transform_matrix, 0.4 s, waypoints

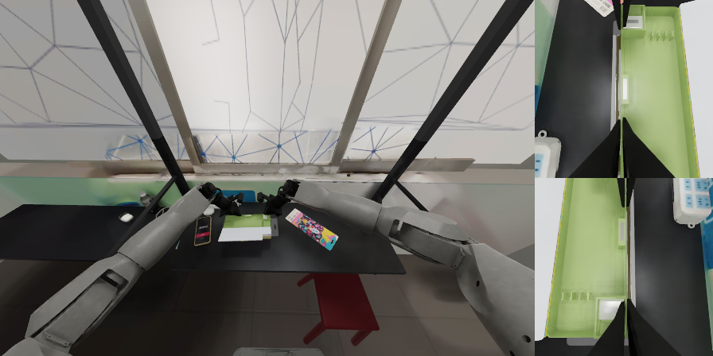R 627 74 110, -4 58 -82, 100 4 -2, 3. L 622 210 110, 1 -59 -81, -100 -3 1, 2. Base. Camera 154 60 746, 77 1 -64, 1 -100 0
right matrix: -0.021 0.999 -0.039 0.627 0.817 0.039 0.575 0.074 0.576 -0.020 -0.817 0.110; gripper: 0.003
left matrix: 0.030 -1.000 0.010 0.622 -0.807 -0.030 -0.590 0.210 0.590 0.010 -0.807 0.110; gripper: 0.002
base: 0.000 0.000 0.000

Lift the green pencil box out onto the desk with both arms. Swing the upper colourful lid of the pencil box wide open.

right matrix: -0.026 0.999 -0.036 0.627 0.811 0.042 0.583 0.074 0.584 -0.014 -0.812 0.172; gripper: 0.000
left matrix: 0.022 -1.000 0.017 0.621 -0.802 -0.028 -0.596 0.210 0.596 0.000 -0.803 0.171; gripper: 0.000
